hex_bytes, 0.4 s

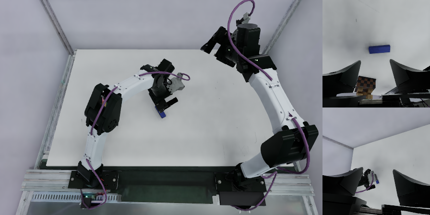R 201 618 598, -27 46 85, 85 53 -2, 92. L -19 879 513, 23 96 12, 44 1 -90, 91. Camera 945, 0 87 49, 100 1 0

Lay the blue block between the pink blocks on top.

8008008008008008000007F47F680181080D807006
